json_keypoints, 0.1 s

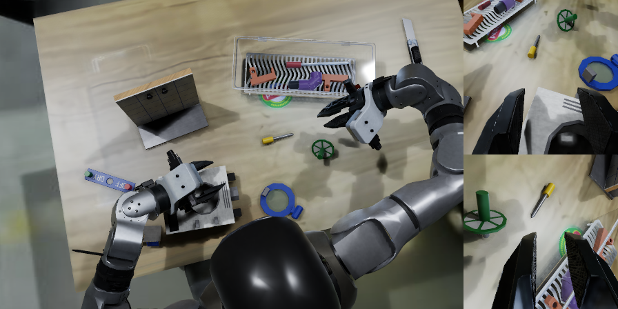R 204 -239 90, 18 74 -65, 81 27 53, 21. L 206 -1 96, 0 -89 -46, -100 -2 3, 42. Camera 100 19 931, 15 -8 -99, -46 -89 0
{"right": {"points": [182.5, -327.1, 167.8, 188.0, -244.3, 78.7, 221.0, -233.4, 100.3]}, "left": {"points": [205.9, 105.3, 150.8, 175.4, -1.9, 96.6, 237.3, -0.5, 94.5]}}

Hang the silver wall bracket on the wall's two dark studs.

{"right": {"points": [182.4, -327.1, 167.6, 187.6, -244.2, 78.5, 221.2, -233.2, 100.5]}, "left": {"points": [197.2, 116.3, 156.6, 170.0, 6.1, 106.8, 231.9, 8.9, 105.3]}}
